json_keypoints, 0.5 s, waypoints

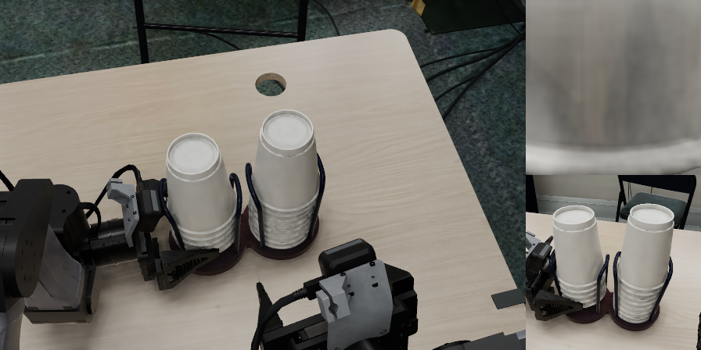R 156 -13 255, 95 16 -28, 17 -99 1, 94. L 349 74 50, 3 -100 -1, -100 -3 2, 88. Camera -94 82 819, 55 -11 -83, -19 -98 0
{"right": {"points": [42.3, -32.2, 288.5, 146.3, 42.9, 253.9, 165.4, -69.4, 255.3]}, "left": {"points": [345.4, 194.1, 51.3, 295.7, 72.4, 51.5, 403.2, 76.0, 48.8]}}

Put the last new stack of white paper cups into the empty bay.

{"right": {"points": [42.0, -32.3, 288.6, 146.0, 43.1, 254.6, 165.2, -69.3, 255.2]}, "left": {"points": [348.5, 193.3, 46.4, 299.8, 71.6, 46.7, 405.0, 75.1, 47.4]}}
